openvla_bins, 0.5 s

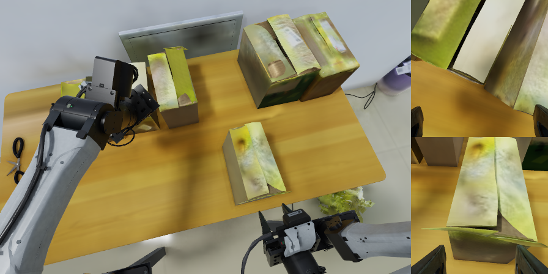R 152 172 500, -24 -63 74, 95 -29 6, 54. L -182 -62 577, -5 -15 99, 76 -65 -6, 90. Camera 709, 0 -34 -94

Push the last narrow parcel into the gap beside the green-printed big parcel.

126 139 173 134 130 133 139 73 118 130 122 155 78 234
